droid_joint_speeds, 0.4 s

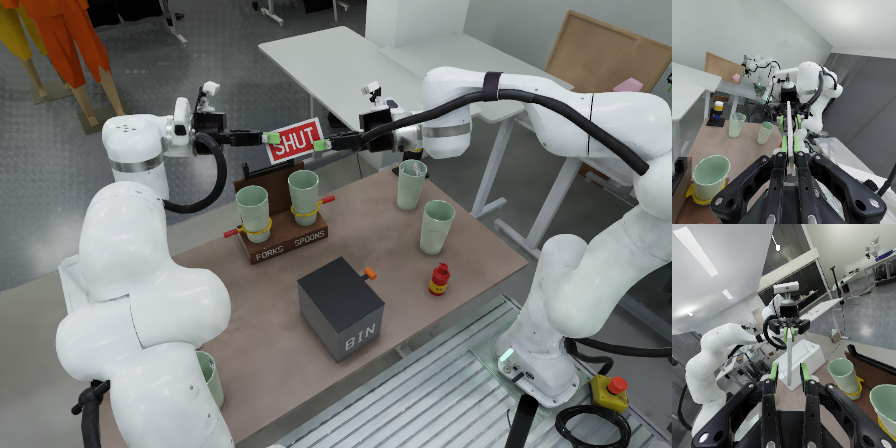R joints 41 -22 -13 -131 104 141 -86, 493 -48 436, 38 92 -8, 79 -37 -50, 34. L joints 1 25 -14 -75 -77 77 73, 544 34 455, -46 -88 -7, -79 37 49, 7. Camera -182 337 982, 59 -38 -72, -54 -84 1

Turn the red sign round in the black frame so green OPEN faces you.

[0.00, 0.00, 0.00, 0.00, -0.01, 0.00, 0.01, 1.00, 0.00, 0.00, 0.00, 0.00, 0.00, 0.00, 0.00, 1.00]
